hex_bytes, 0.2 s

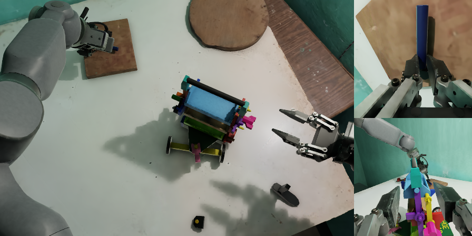R 225 670 229, -90 0 43, 43 -1 90, 48. L -243 881 554, 8 91 41, -26 41 -87, 13. Camera 922, 0 94 33, 100 0 0

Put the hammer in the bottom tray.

80080080080080080075485B85D60488180680FFFF
